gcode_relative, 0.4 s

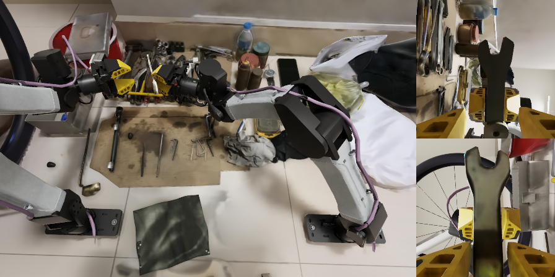R 393 175 178, 28 96 4, -6 6 -100, 29. L 402 262 181, 45 -88 -14, 9 -10 99, 43. Camera -32 2 617, 46 2 -89, 3 -100 -1

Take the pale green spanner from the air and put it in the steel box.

T1 G91 G1 X-0.2 Y0.1 Z0.9 A0.0 B0.0 C0.0 S0.0
T2 G91 G1 X0.1 Y0.2 Z-0.7 A0.0 B0.1 C0.1 S44.3
